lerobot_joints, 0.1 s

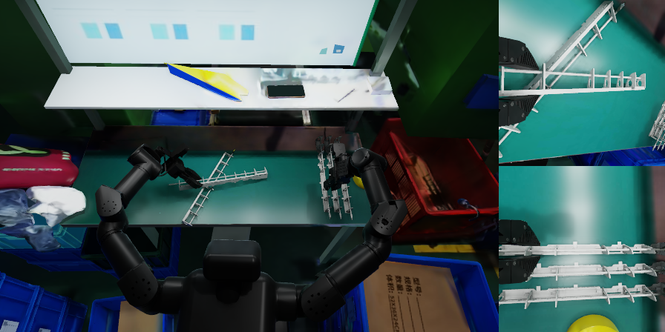R joints -107 -56 103 -62 -133 77 -35, 529 -419 95, 17 0 -98, -1 -100 0, 16. L joints -92 45 -98 -64 52 30 -70, 554 196 55, -4 -62 -79, -93 -28 26, 37. Camera -148 -44 1255, 56 0 -83, 3 -100 2
{"right_j1.pos": -107.3, "right_j2.pos": -56.4, "right_j3.pos": 103.0, "right_j4.pos": -61.9, "right_j5.pos": -133.2, "right_j6.pos": 77.2, "right_j7.pos": -34.7, "right_grip.pos": 15, "left_j1.pos": -92.0, "left_j2.pos": 45.4, "left_j3.pos": -98.4, "left_j4.pos": -64.1, "left_j5.pos": 52.4, "left_j6.pos": 30.2, "left_j7.pos": -69.6, "left_grip.pos": 34}

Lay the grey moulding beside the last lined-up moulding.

{"right_j1.pos": -107.3, "right_j2.pos": -56.4, "right_j3.pos": 103.0, "right_j4.pos": -61.9, "right_j5.pos": -133.3, "right_j6.pos": 77.2, "right_j7.pos": -34.7, "right_grip.pos": 16, "left_j1.pos": -95.7, "left_j2.pos": 46.3, "left_j3.pos": -98.0, "left_j4.pos": -66.3, "left_j5.pos": 52.7, "left_j6.pos": 33.8, "left_j7.pos": -71.3, "left_grip.pos": 20}
